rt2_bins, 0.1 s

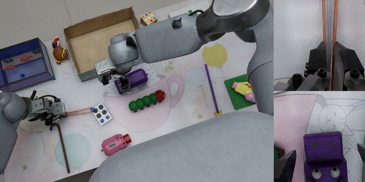R 400 11 95, -2 14 -99, 99 12 -1, 71. L 355 246 28, -5 -39 -92, -99 12 0, 12. Camera 99 33 1221, 21 -7 -97, -31 -95 0

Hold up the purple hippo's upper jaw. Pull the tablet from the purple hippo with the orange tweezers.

0 128 128 128 128 128 128 50 127 127 127 128 128 128 255
